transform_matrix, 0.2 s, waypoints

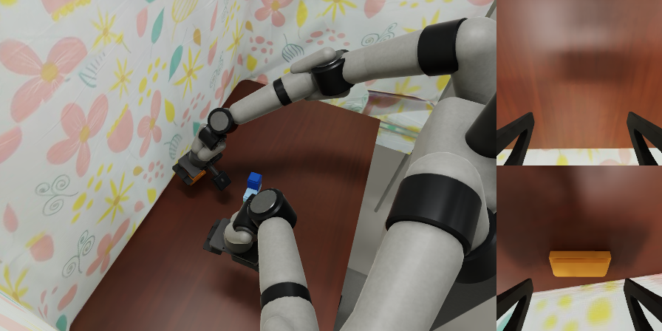R 567 -48 41, 33 -10 -94, 29 96 0, 88. L 302 189 170, -1 1 -100, -100 -2 1, 89. Camera 155 460 930, 25 -53 -81, -91 -43 0
right matrix: -0.898 0.295 0.328 0.567 0.276 0.956 -0.104 -0.048 -0.344 -0.003 -0.939 0.041; gripper: 0.088
left matrix: 0.023 -1.000 -0.011 0.302 -1.000 -0.023 0.012 0.189 -0.012 0.011 -1.000 0.170; gripper: 0.089

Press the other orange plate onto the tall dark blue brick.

right matrix: -0.898 0.293 0.328 0.566 0.276 0.956 -0.100 -0.046 -0.343 0.001 -0.939 0.037; gripper: 0.090
